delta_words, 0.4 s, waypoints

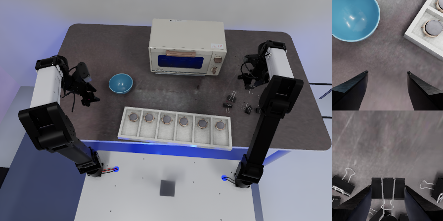R 426 790 586, 0 100 0, 100 0 9, 40. L -292 718 478, 42 88 21, 44 1 -90, 49. Camera 857, 1 87 49, 100 -2 0

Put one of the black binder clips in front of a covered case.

R left 148 up 14 near 63 ccw 24 close 11 L right 0 open 1
